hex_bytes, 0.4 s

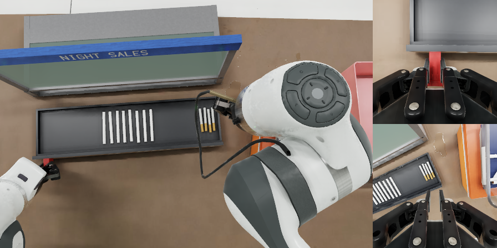R 124 617 112, -4 99 11, 94 7 -33, 19. L -383 833 2, -3 94 34, 100 0 9, 18. Camera 877, 2 99 15, 100 -2 0

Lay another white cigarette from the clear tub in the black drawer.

8E0A0278081D8328F0C8C800800800800800800FFF
